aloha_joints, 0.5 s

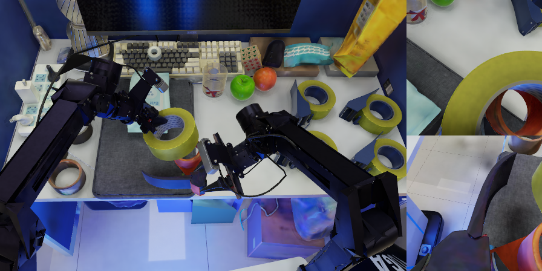R joints 13 95 67 -55 -55 -81, 278 -104 139, -11 81 -57, 99 11 -4, 44. L joints -28 126 120 -50 35 23, 441 -29 184, 13 -73 -67, -89 -38 25, 29. Camera -14 -3 858, 49 -15 -86, -20 -98 6
[-0.481, 2.191, 2.086, -0.868, 0.617, 0.403, 0.33, 0.222, 1.652, 1.173, -0.961, -0.952, -1.414, 0.50]

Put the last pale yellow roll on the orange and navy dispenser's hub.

[-0.536, 2.185, 1.941, -0.693, 0.615, 0.334, 0.00, 0.222, 1.653, 1.174, -0.964, -0.952, -1.415, 0.00]
